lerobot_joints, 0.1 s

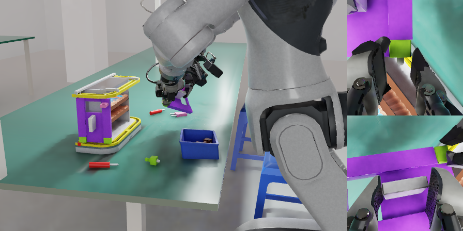R joints -29 -22 1 -122 -116 -36 -6, 288 -106 142, 13 59 -80, 47 67 57, 45. L joints 37 -53 -3 -112 114 -34 -20, 320 -32 133, 30 -60 -74, -43 61 -67, 20. Camera -28 1159 452, 25 -92 -29, -97 -26 0
{"right_j1.pos": -29.4, "right_j2.pos": -22.3, "right_j3.pos": 1.1, "right_j4.pos": -122.2, "right_j5.pos": -116.4, "right_j6.pos": -36.1, "right_j7.pos": -5.7, "right_grip.pos": 37, "left_j1.pos": 36.6, "left_j2.pos": -52.6, "left_j3.pos": -3.3, "left_j4.pos": -112.2, "left_j5.pos": 114.2, "left_j6.pos": -34.1, "left_j7.pos": -20.2, "left_grip.pos": 16}

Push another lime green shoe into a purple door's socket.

{"right_j1.pos": -29.3, "right_j2.pos": -22.3, "right_j3.pos": 1.1, "right_j4.pos": -122.2, "right_j5.pos": -116.5, "right_j6.pos": -35.8, "right_j7.pos": -6.0, "right_grip.pos": 0, "left_j1.pos": 37.2, "left_j2.pos": -53.5, "left_j3.pos": -3.0, "left_j4.pos": -111.9, "left_j5.pos": 114.3, "left_j6.pos": -33.8, "left_j7.pos": -20.5, "left_grip.pos": 0}
